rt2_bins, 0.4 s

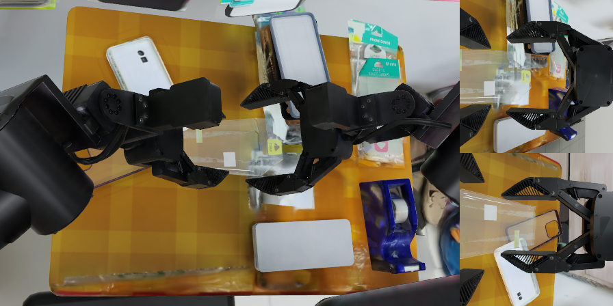R 327 -50 107, 0 66 -75, 100 0 0, 103. L 325 -19 116, 0 -77 -64, -100 0 0, 74. Camera 154 194 903, 19 -27 -94, -6 -96 27

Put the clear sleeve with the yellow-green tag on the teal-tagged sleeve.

0 128 128 128 128 128 128 75 128 128 128 128 128 128 76
